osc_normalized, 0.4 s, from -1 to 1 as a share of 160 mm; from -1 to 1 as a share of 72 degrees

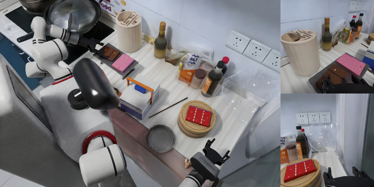R 426 -329 134, 93 26 -27, 26 -97 -3, 63. L 237 426 145, 76 -31 -58, -37 -93 1, 63. Camera 9 -397 978, 27 46 -84, 86 -50 0

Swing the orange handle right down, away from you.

[0.000, 0.000, 0.000, 0.000, 0.000, 0.000, -1.00, -0.001, -0.033, 0.130, 0.210, 0.034, -0.171, -0.05]
